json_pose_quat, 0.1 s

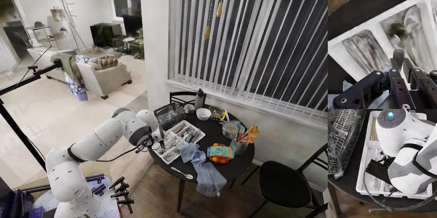R 598 332 101, 29 -5 -96, 19 98 1, 15. Camera 212 -518 1229, 33 72 -61, 91 -41 0
{"arm": {"position": [0.598, 0.332, 0.101], "rotation": [0.146, 0.095, 0.985, -0.010], "gripper": 0.015}}

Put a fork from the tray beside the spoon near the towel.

{"arm": {"position": [0.604, 0.291, 0.106], "rotation": [0.136, 0.184, 0.973, -0.027], "gripper": 0.000}}
